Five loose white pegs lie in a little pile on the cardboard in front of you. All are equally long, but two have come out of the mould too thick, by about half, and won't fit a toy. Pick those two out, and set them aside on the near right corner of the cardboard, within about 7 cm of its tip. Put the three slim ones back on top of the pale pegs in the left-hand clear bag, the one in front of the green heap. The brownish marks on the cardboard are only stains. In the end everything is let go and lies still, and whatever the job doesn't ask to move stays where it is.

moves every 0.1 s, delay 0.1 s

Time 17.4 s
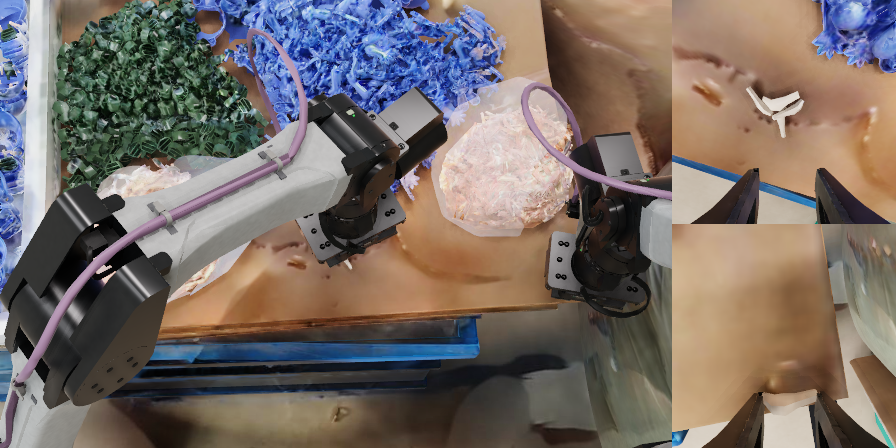C569 R573713310500600501598500478025 L505698320498600499590503544029

R499498501 L495501496498500503500
R500498501 L495501496498500503500
L495501496498500503500
L496501496498500503500
R500498501 L496501496498500503500
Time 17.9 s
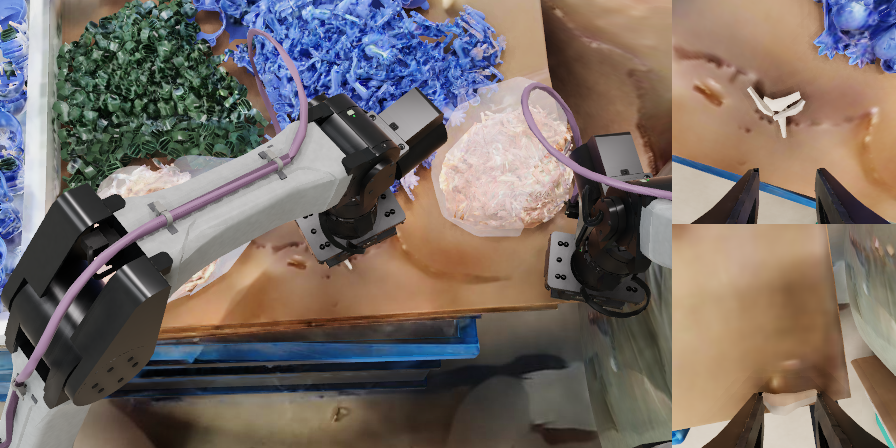C569 R573713310500600501598501478025 L505698320497600499590503544029

R500498501 L496501497
R500498501 L498500498
L498500498
L498500498
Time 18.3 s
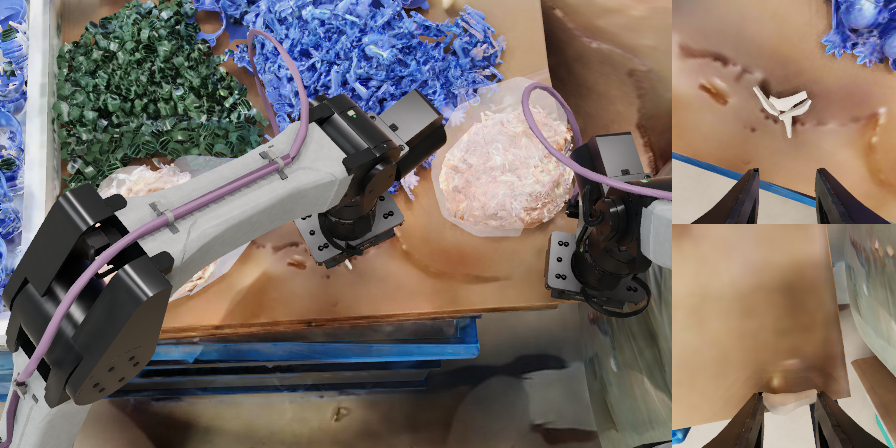C569 R573712310499600501598501478025 L504699320496600498590505544029

L498500499
L499500499
L499500498
L498500499
L498500499
L499500499
L499500499
L499500499
R500500500500500500514 L500509498
R500500500500500500508 L502518497500501501500
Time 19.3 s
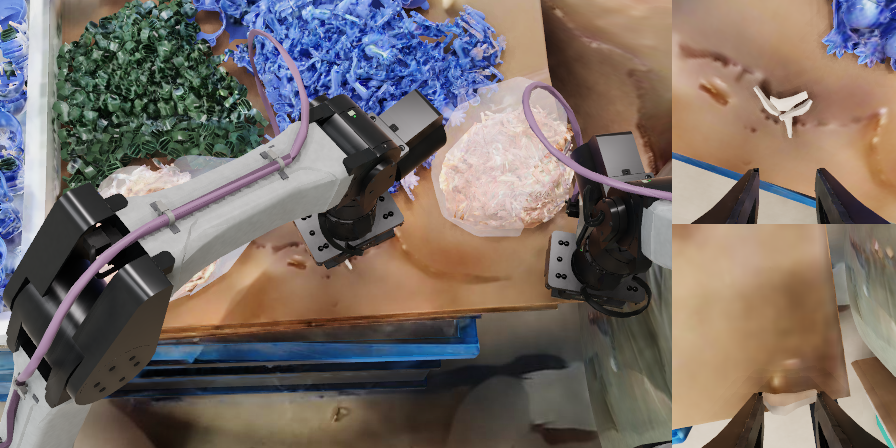C569 R573712311499600502598501478027 L504699320496600497590505544029

L502518498
L502521498500502501500
L503519500501503500500
L503519501501503499500
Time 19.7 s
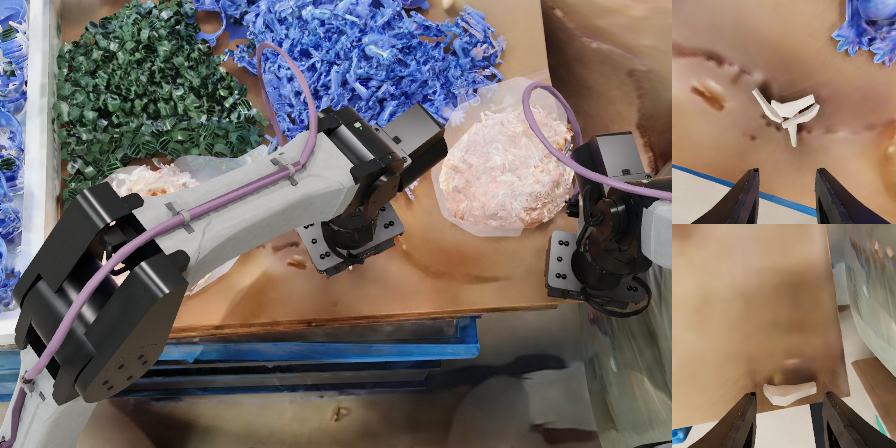C569 R573712311499600502598501478033 L504704319494600497590507543029

L503518500501503499500
L503513501501503499500
L503511501
L503510501
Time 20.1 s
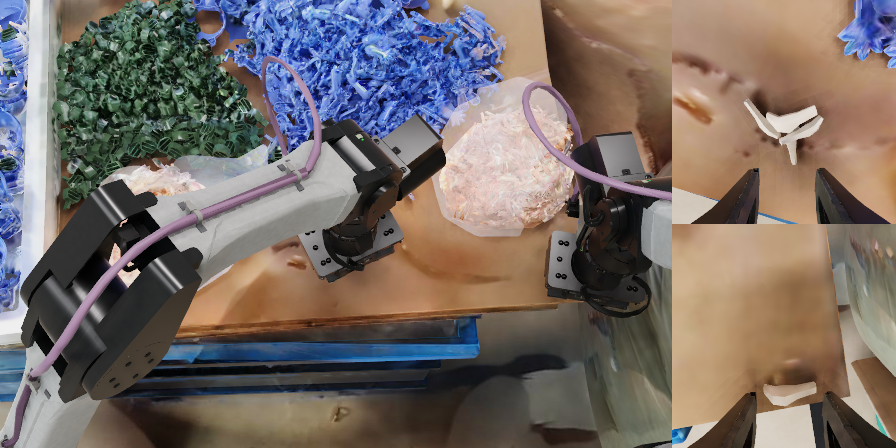C569 R573712311499600502598501478033 L504708319495600497590506542029

L501512500500501500500
L500511499
L500511499
L500510499500500500500
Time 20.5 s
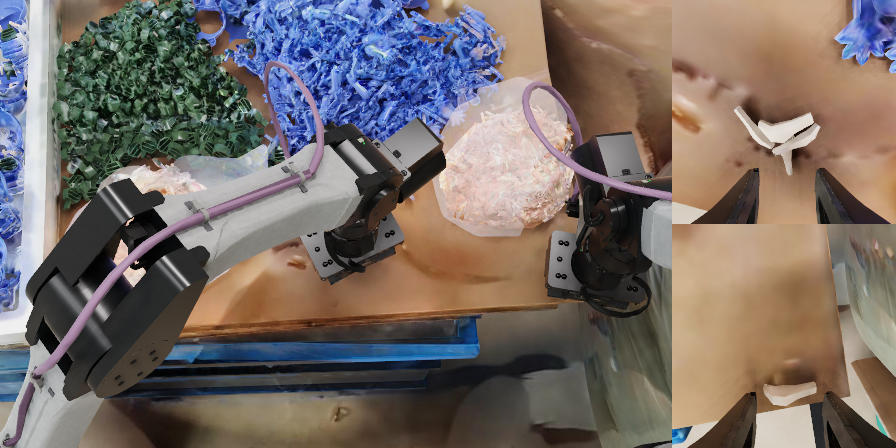C569 R573712311499600502598501478033 L505710319495600497591506542029

L500508499
L500507499
L500505499
L500504499
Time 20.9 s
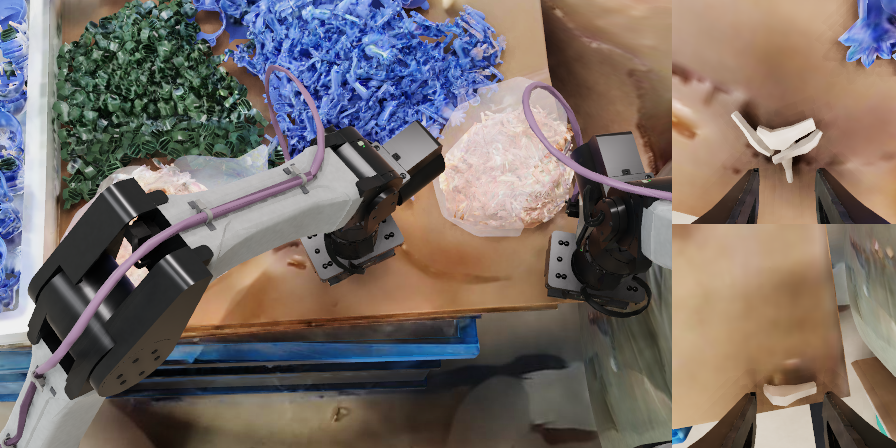C569 R573712311499600502598501478033 L505711319495600498591506542029

L500504499
L500504499
L500504499
L500504499
L500504499
L500504499
L500503499
L499503499
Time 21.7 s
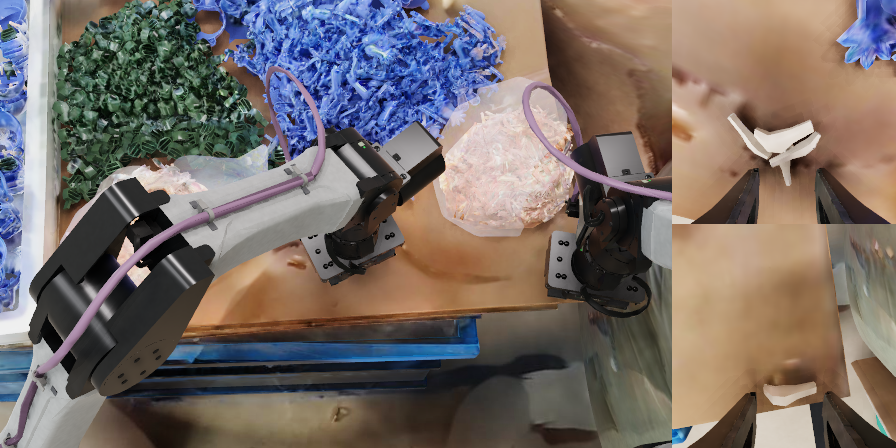C569 R573712311499600502598501478033 L505712319495600498591506542029

L500501499
hold
hold
hold
L500500500500500500471
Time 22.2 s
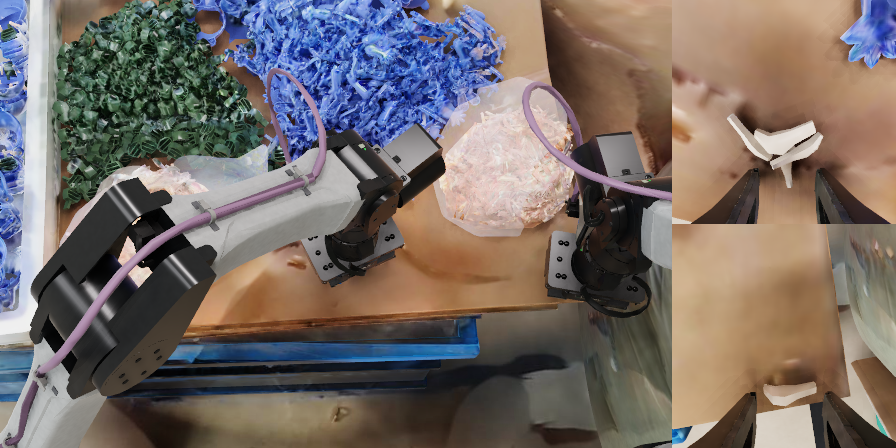C569 R573712311499600502598501478033 L505712319495600497591506542029

L499500500500500500471
L499500500500500500490
hold
L500500500
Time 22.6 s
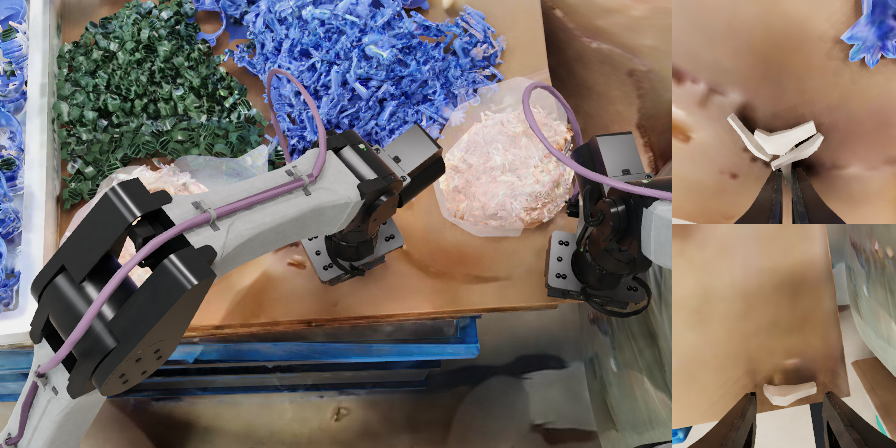C569 R573712311499600502598501478033 L505712319495600497591506542005

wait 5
R500492500 L500489500
R500484500 L500478500
R500466500 L499463498500504500497
R499452502 L499450498501509500497
R499445505502500500500 L494451496502515500497
R500447502502500500500 L487455493503519500497
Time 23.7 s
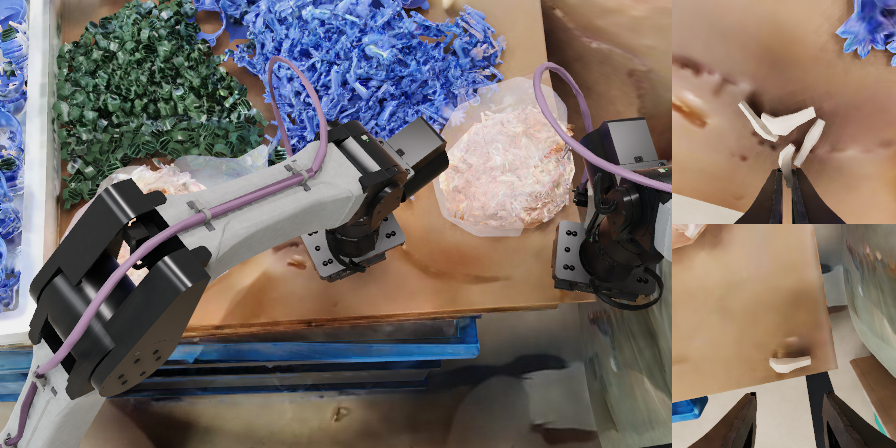C569 R572703312499600505598502479033 L505708318493600496592508539005

R501458497500500500500 L484464492502519500497
R501482492495500499500 L476474491502522501497
R502503489492500499500 L470481492502524502497
R502510491493500499500 L466484495503527501497
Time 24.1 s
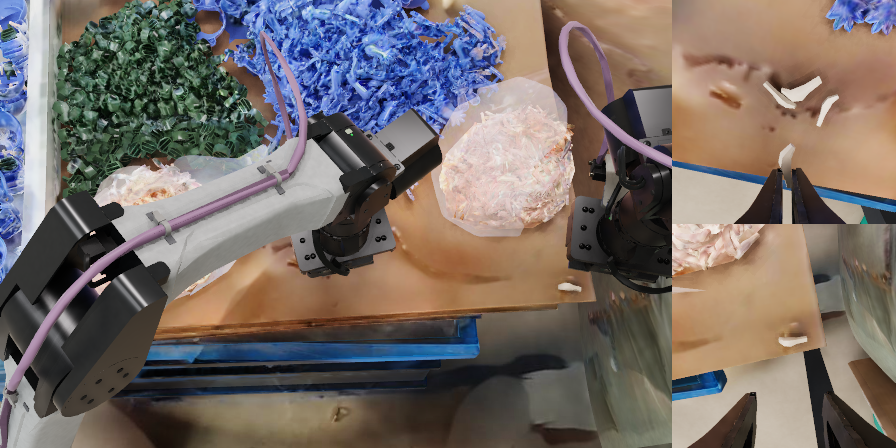C569 R572691313499600507598503479033 L500700315492600499597508521005

R501509494494500499500 L467482502504528500497
R500506496496500499500 L469482509505528498497
R500505497496500499500 L470484510506529498497
R501504497497500499500 L470486510505530498497
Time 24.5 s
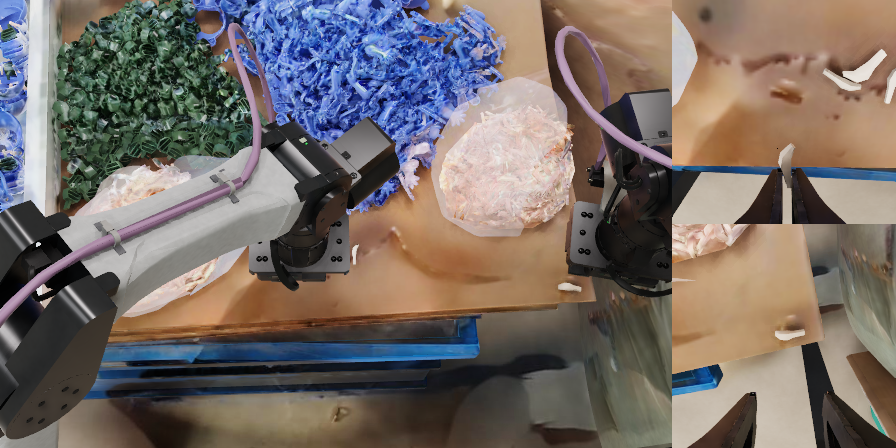C569 R572692312499600505598502479033 L488699313489599500599511496005

R501504497497500499500 L471487510505531498497
R500504497497500499500 L472488513506531498497
R500504497496500500500 L472489513506531498497
R500504497497500500500 L472489513506531498497
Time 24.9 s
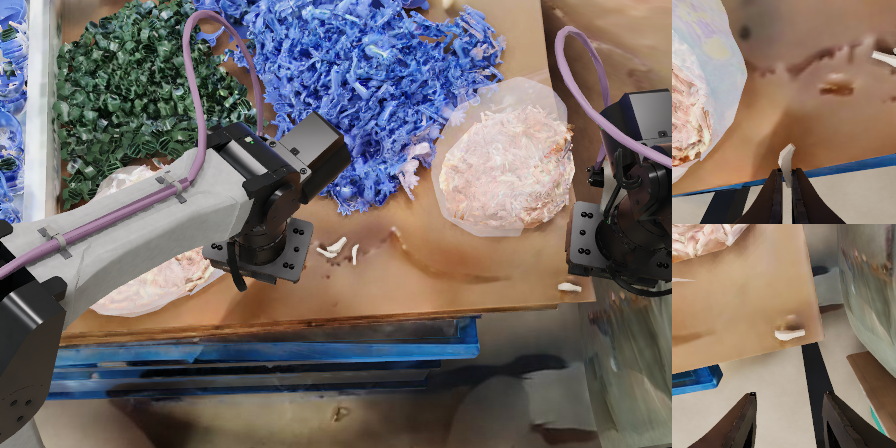C569 R572692312499600505598502479033 L478699314488599503595512470005

R500504497497500500500 L472489515506531498497
R500504497497500499500 L472490516506531498497
R501504497497500499500 L473491517506531498497
R501504497497500499500 L474493517506531498497
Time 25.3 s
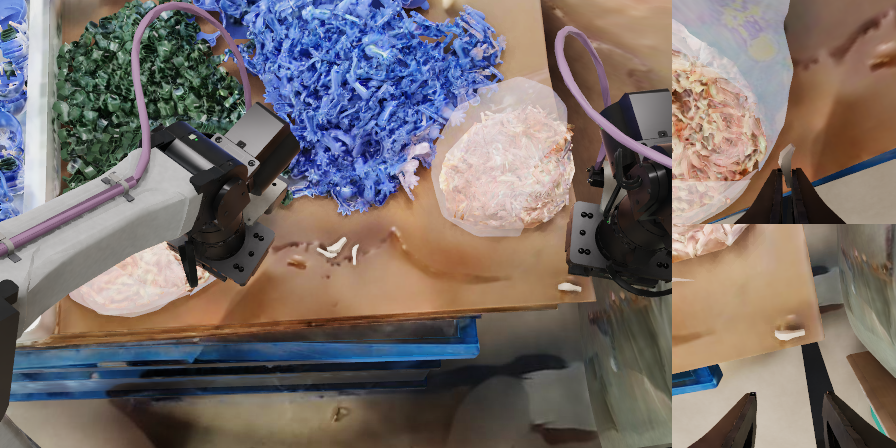C569 R572692312499600505598502479033 L467699316490599507583512446005

R500504497497500499500 L474495518506532498497
R500504497497500500500 L476497520507532498497
R500504497497500500500 L479499521507531498497
R500504497497500500500 L488496518507524498497
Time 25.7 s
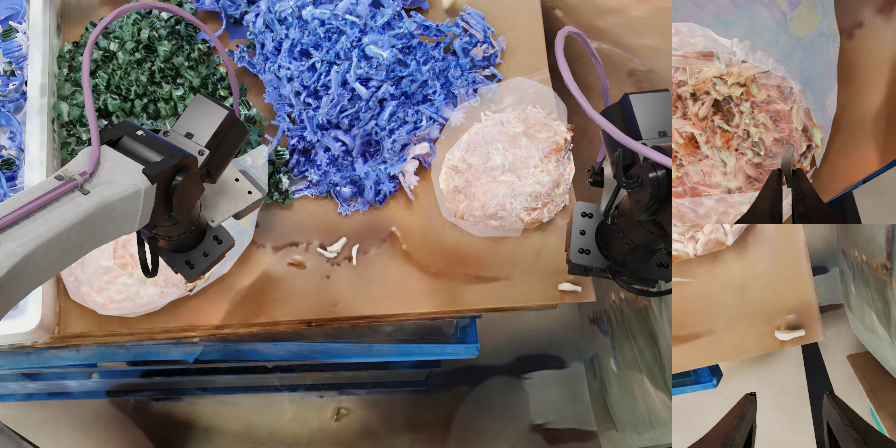C569 R572692312499600505598502479033 L457701319491599509565513425004

R500504497497500499500 L494498518506522497497
R501504497497500499500 L497500517506521496497
R501504497497500499500 L497503516505519495497
R500504497497500499500 L498504513504516495497
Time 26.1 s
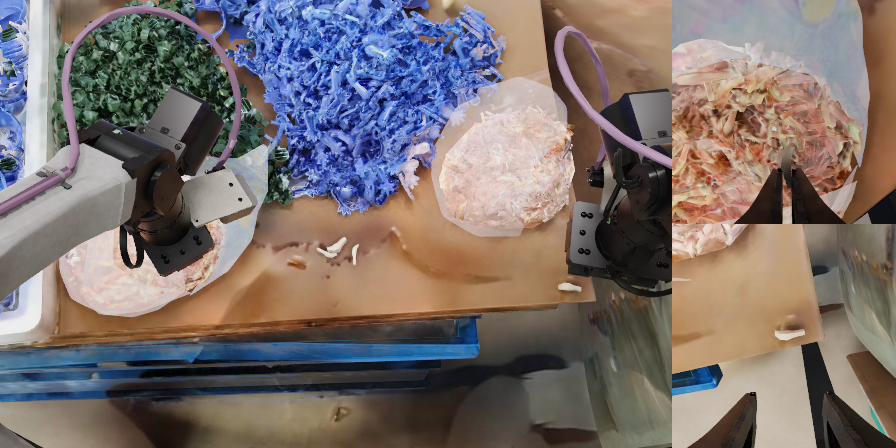C569 R572692312499600504598502479033 L453703322493599513549515414004

R500504497497500500500 L502504510503511496497
R500504497497500500500 L505505508503507496497
R500503497497500500500 L505506507502504497497
R501503498497500499500 L505505506502502497497
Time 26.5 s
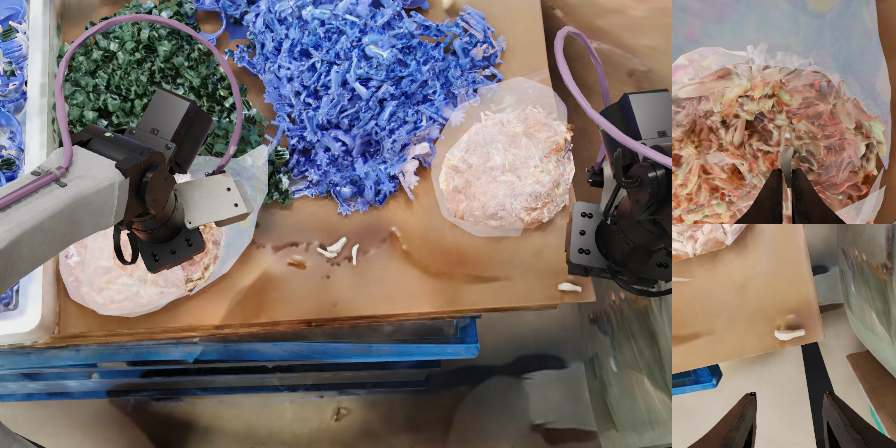C569 R572693312499600504598502479033 L452706324495599515540516410004

R501503498497500499500 L505504506502501497497
R500503498 L505504506503500497497
R500503498 L504502505502500498497
R500502498 L503500505502500498497
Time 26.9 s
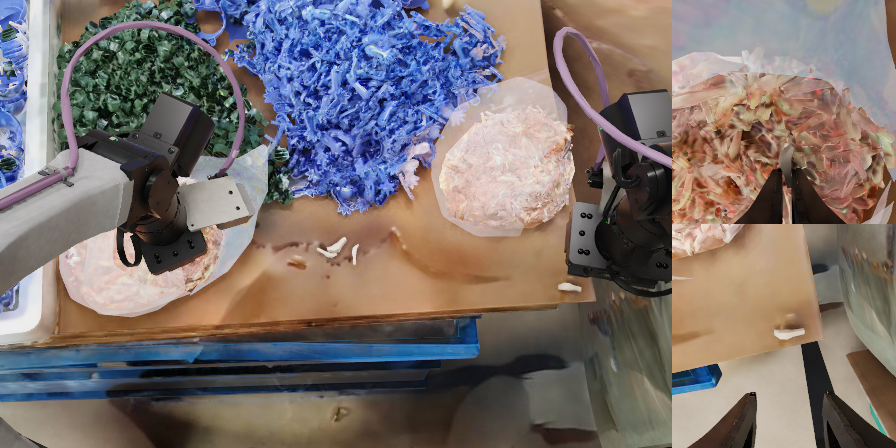C569 R572693311499600504598502479033 L452708324495599515540516410004

R500502498 L504498505502500497497
R500502498 L504496505502500497497
R500502498 L504496505502500497497
R500503498 L503497505502500497497
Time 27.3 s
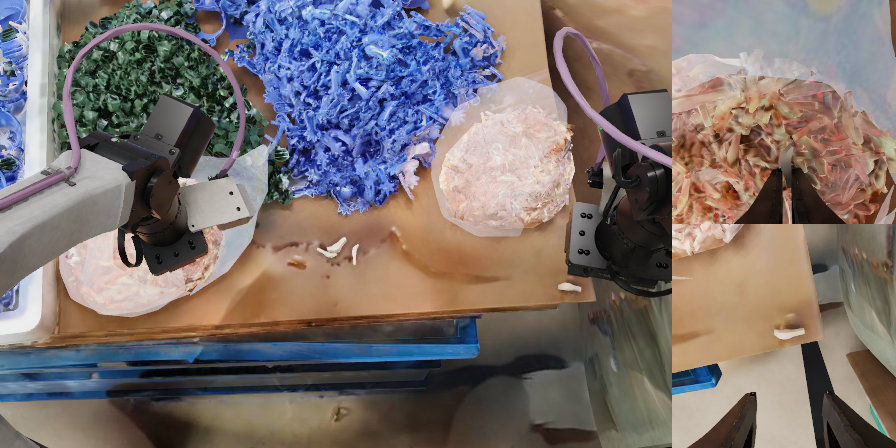C569 R572693311499600503598502479033 L452709325495599515540516410004

R500502499 L503496505502500498497
L503496505502500498497
L503497504502500498497
L504497504502500497497
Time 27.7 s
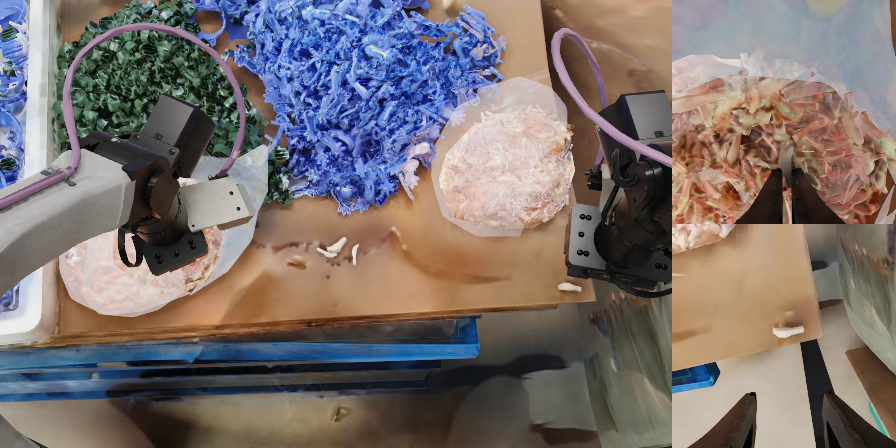C569 R573693311499600502598501479033 L452709325495599516540516410004

L504497504502500497497
L504496504502500497497
L503496504502500497497
L503496504502500498497
L503496504
L503496504502500497497
L504496504502500497514
L504496504502500497509
L503496504502500497506
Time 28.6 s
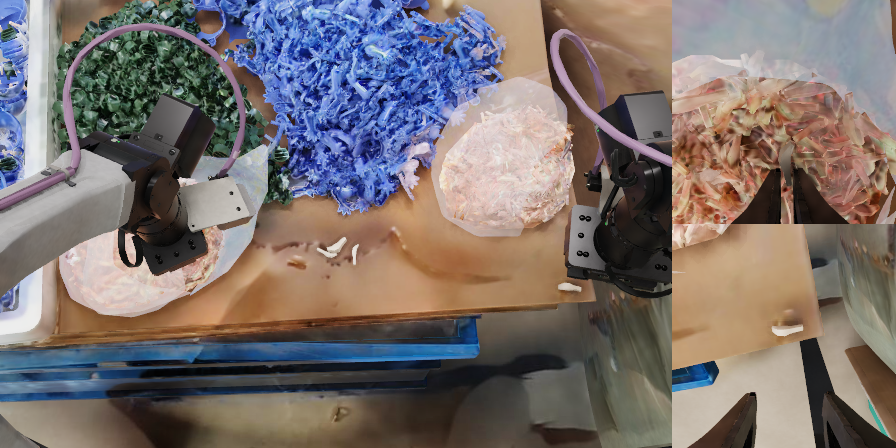C569 R573694310499600501598501479033 L452709325495599516540516410011

L503496504
L503496504
L503496504
L503496504
L503486504
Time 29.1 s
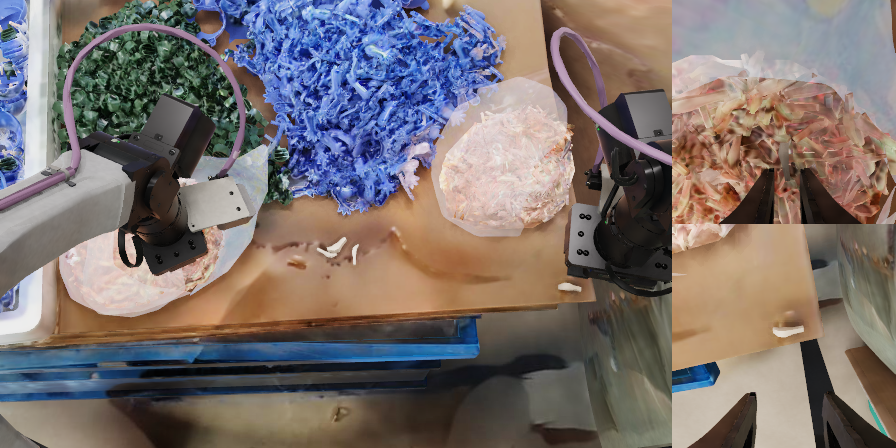C569 R572693311499600501598501479033 L452709325495599516540516410013

L503475503
L508461503501495498500
L514448505501489497500
L528452504501482496500
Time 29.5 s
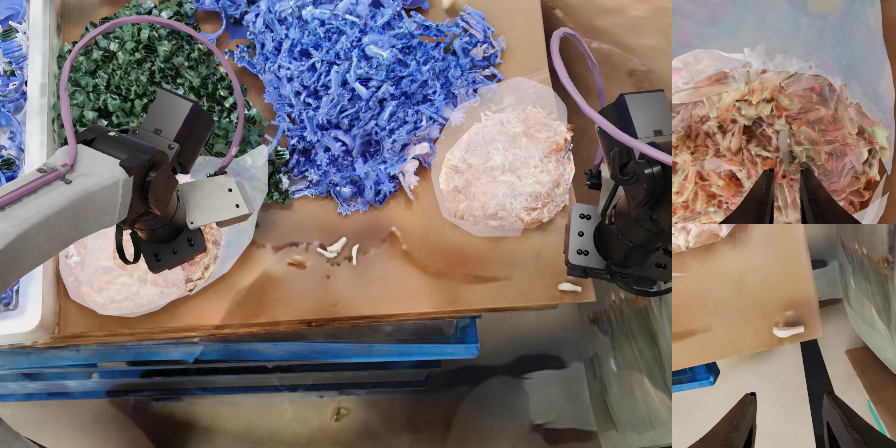C569 R572693311499600501598501479033 L453705325495599515542515410013

L536464498499477496500
L527480492497481498500
L527489492496478498510
L530493493495476498510
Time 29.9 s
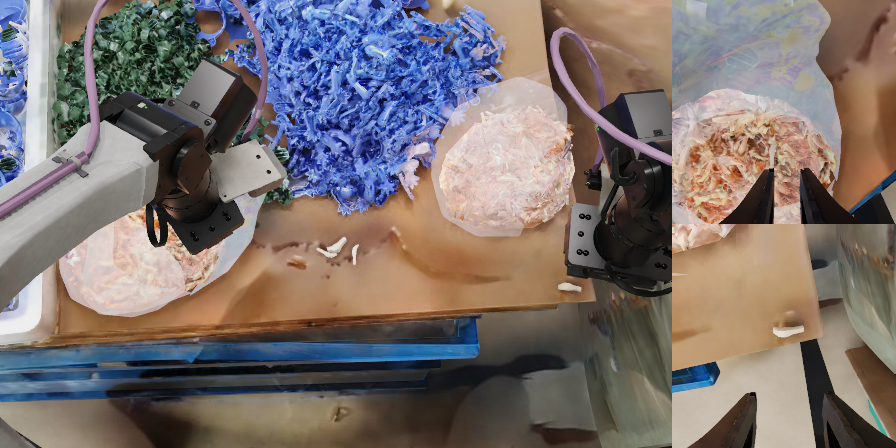C569 R572693311499600501598501479033 L464695326496599516555515418015

L525493497497480498506
L532491498498479498500
L535491497497476498500
L528493499498480498500
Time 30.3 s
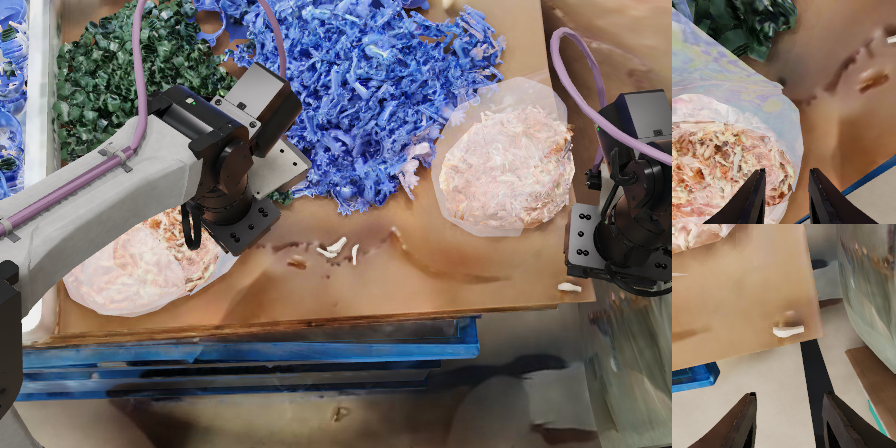C569 R572693311499600501598501479033 L473694324494599511570513429022

L532494497498479497495
L533494495496476497495
L528493498497480498500
L534494497497479497500
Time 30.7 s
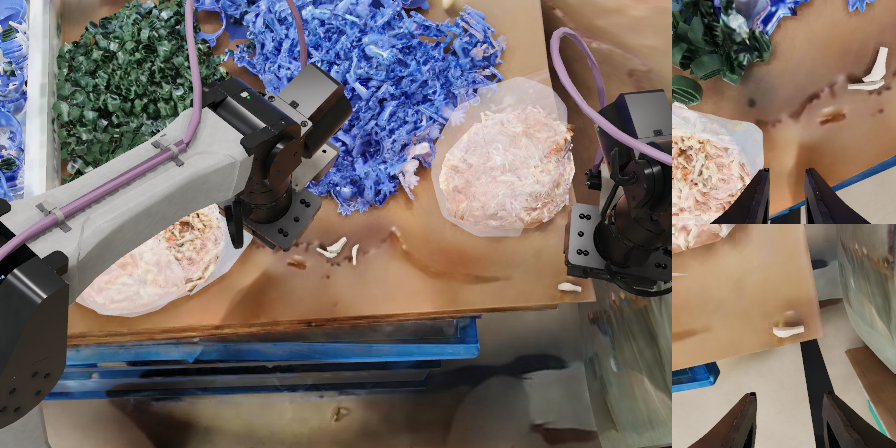C569 R572693311499600501598501479033 L483694324492599509582511443018

L535495494496477497500
L528495495496481498500
L531497495496480498500
L529498493496479498500
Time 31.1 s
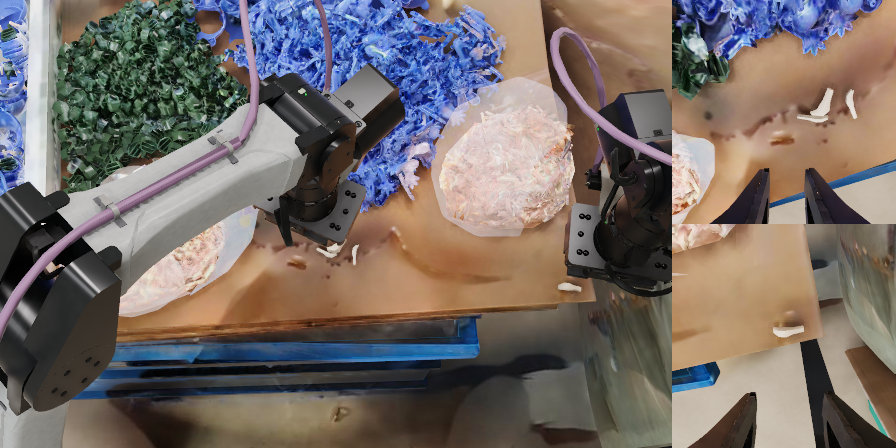C569 R572693311499600501598501479033 L494694324493600507590509458018

L527498495496481498500
L524501493496483498500
L519502492495485498500
L517503493495486497500
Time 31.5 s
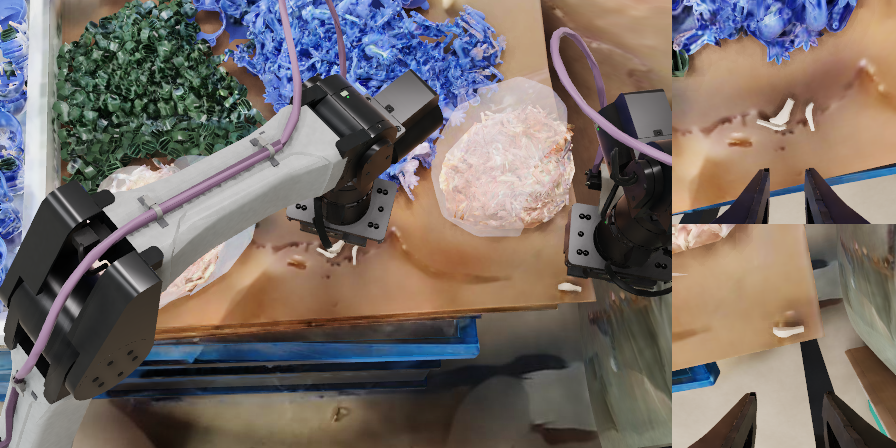C569 R572693311499600501598501479033 L503695323494600503596507474018

L516503494495489497500
L512500495496492498500
L509501497498495498500
L505502497499497499500
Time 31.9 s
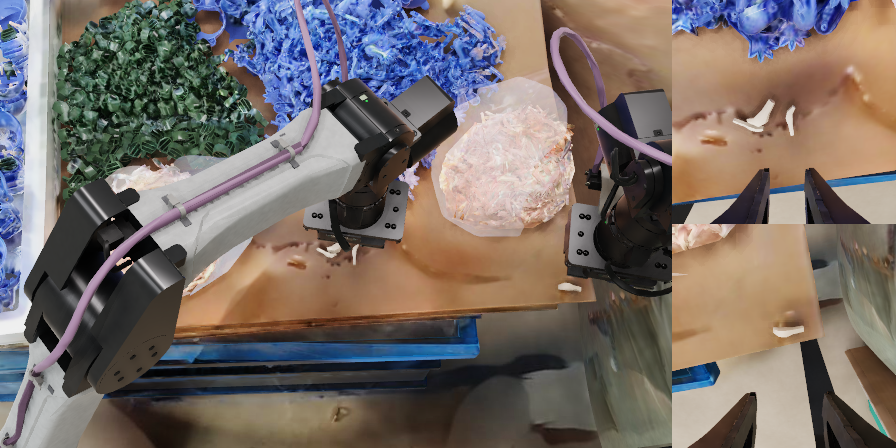C569 R572693311499600501598501479033 L506697322495600500598505483018

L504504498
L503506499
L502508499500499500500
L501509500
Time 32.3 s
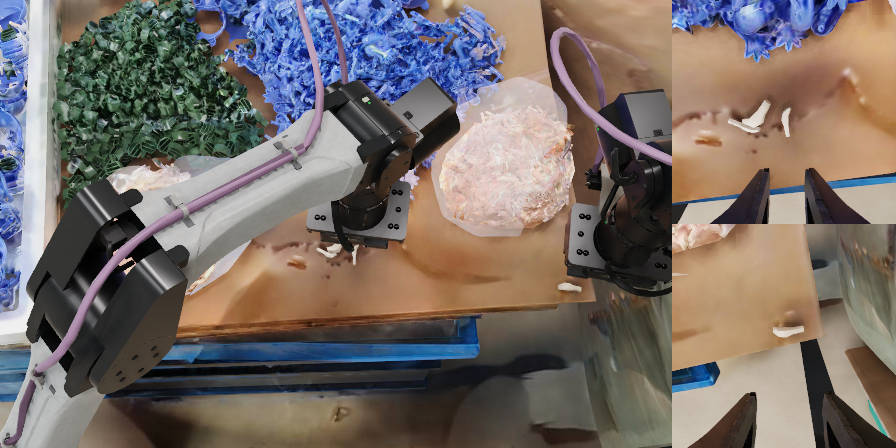C569 R572693311499600501598501479033 L507698322495600500599505485018

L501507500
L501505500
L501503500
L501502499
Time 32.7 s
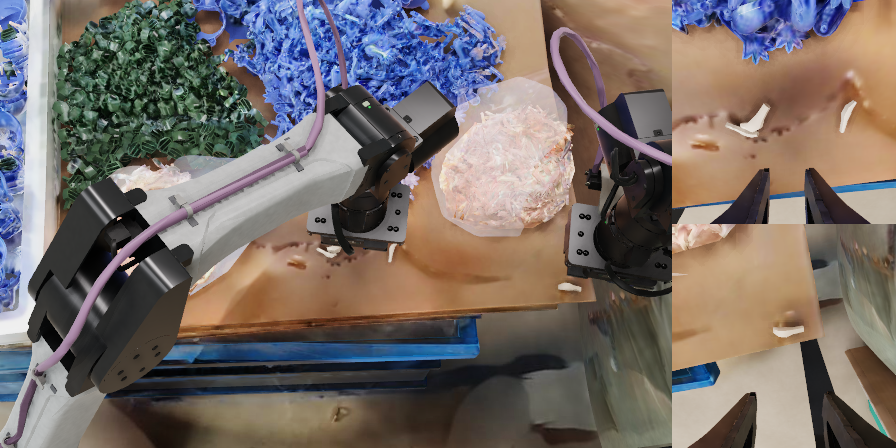C569 R572693311499600501598501479033 L507699322495600500599505485018

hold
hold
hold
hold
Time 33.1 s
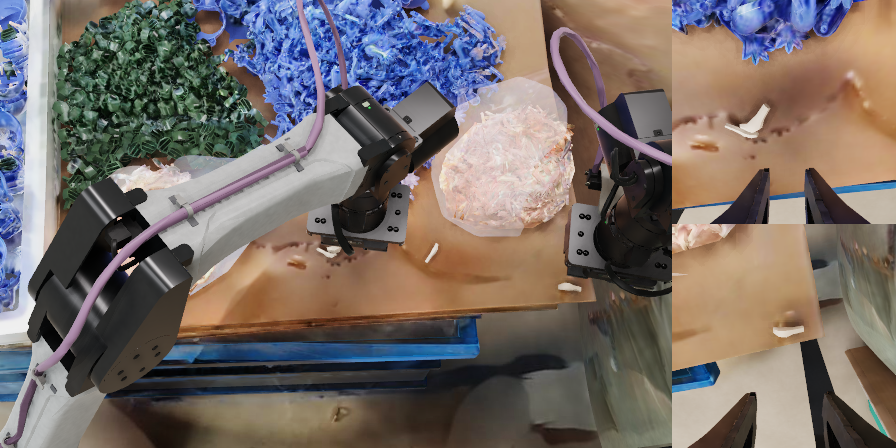C569 R572693311499600501598501479033 L507699322495600500599505485018

hold
L509503500502506500500
L517504500504512498500
L525504501507518497500
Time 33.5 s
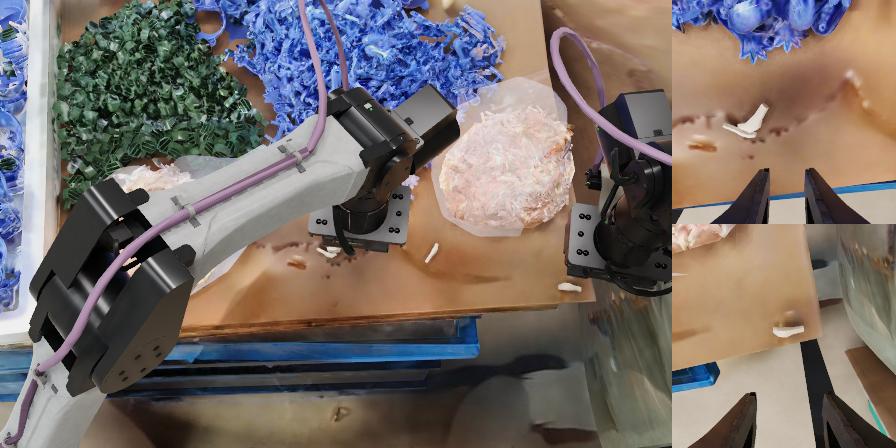C569 R572693311499600501598501479033 L508700321495600500599505484018

L530502504510523495500
L532500508511524495500
L532501510512525495500
L532502511512525495500
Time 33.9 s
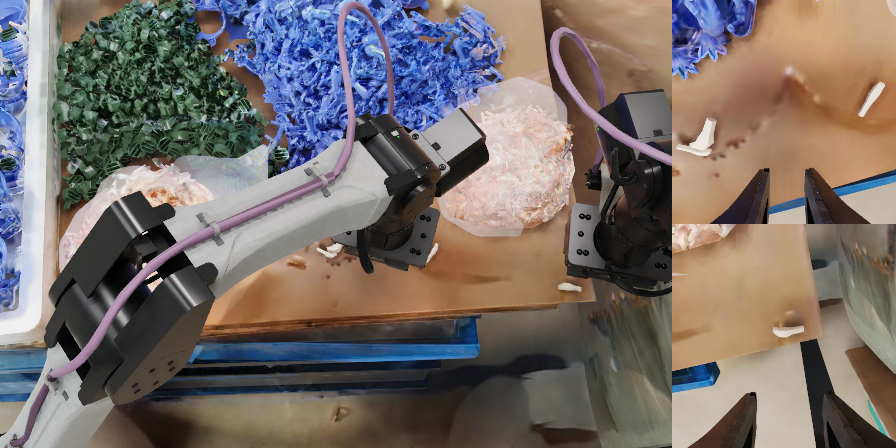C569 R572693311499600501598501479033 L516702319499600507593503465018

L533500511512526494500
L534500511513526493500
L534501512513526493500
L525500511511519494500
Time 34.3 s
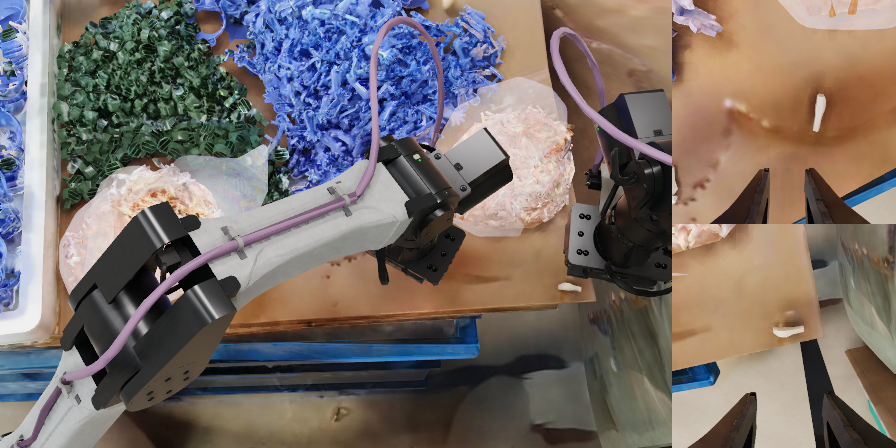C569 R572693311499600501598501479033 L524705319506599513583503444018

L518503509508516495500
L512506507507515496500
L511509505506516496500
L511509503506516496500
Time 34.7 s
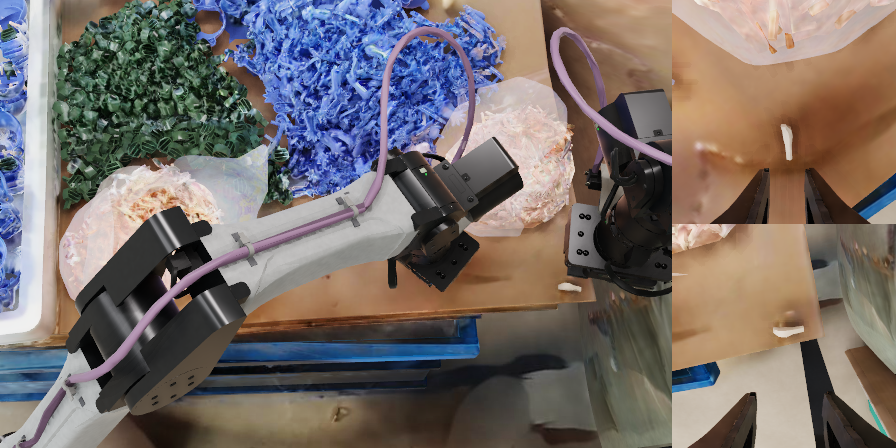C569 R572693311499600501598501479033 L528707320512598518573503432018

L512504503505512496500
L511502504504508496500
L510501505503505496500
L506505505502503497500
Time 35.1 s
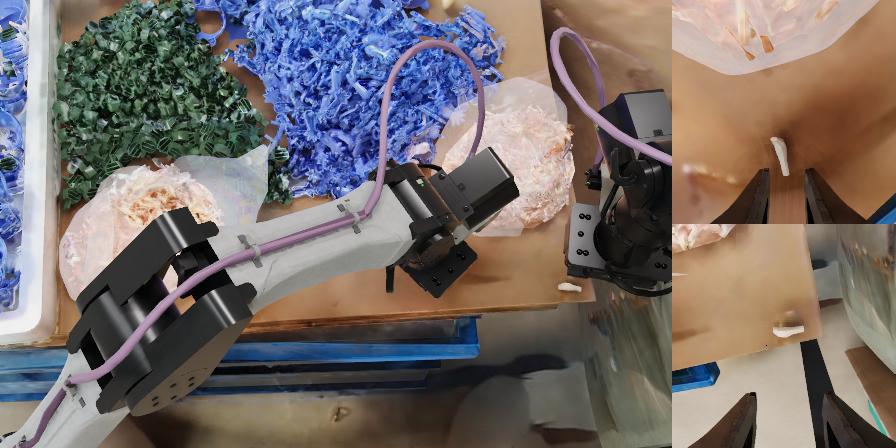C569 R572693311499600501598501479033 L530710320515597520566505425018

L504506504502502498500
L503507504
L502506505502500499500
L503503505
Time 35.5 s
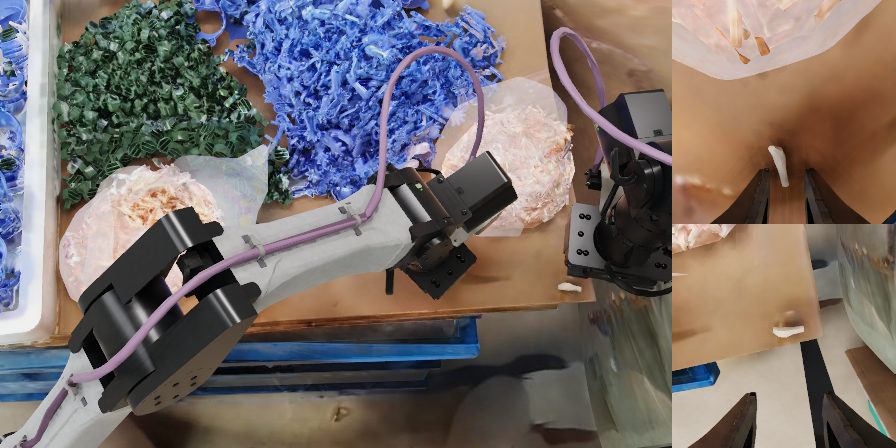C569 R572693311499600501598501479033 L530712320516597520566505425018

L503502505
L503502505
L503502505
L503502505
L503502505
L502502505
L501502503
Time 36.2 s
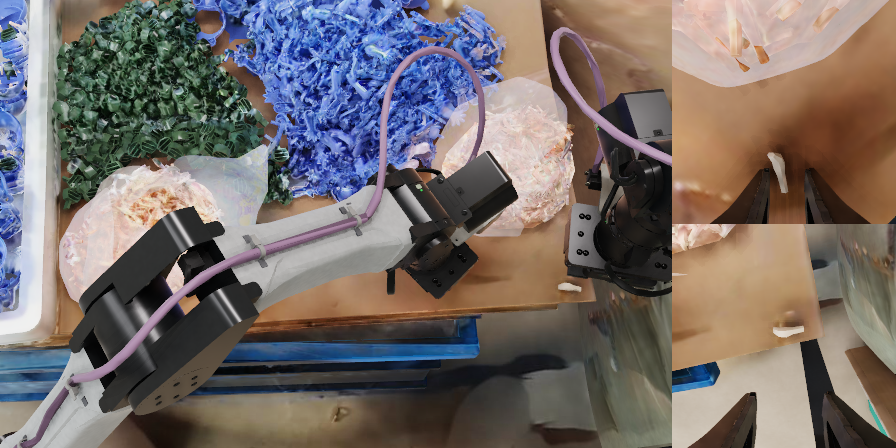C569 R572693311499600501598501479033 L531712320517596521566505425018

L500502503
L499502502
L499502502
L499502502
L499502502
L499502502
L499502502
L499502502
L499502502
L499502502
L499502501
L499502501
L499502501
L499502501
L499502501
L499502501
L499502501
L499503501
L499504500
L500504500500500500482
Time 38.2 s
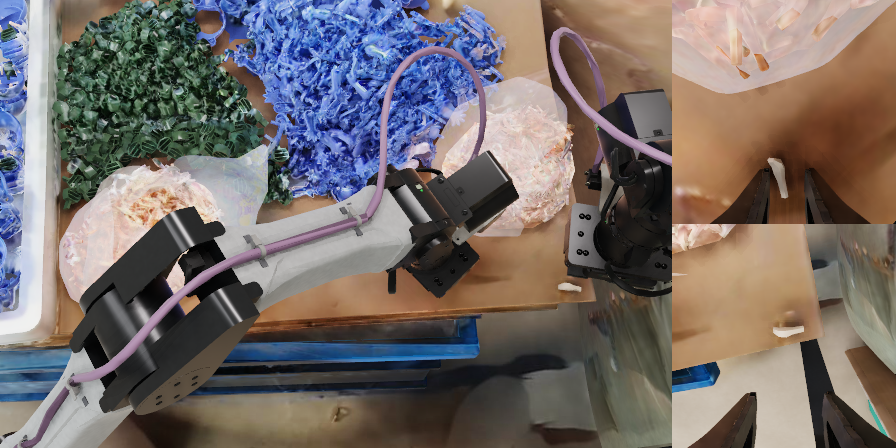C569 R572693311499600501598501479033 L531712321517596522566505425018

L499504499500500500482
L499505498499500500495
L499504496
L499504496
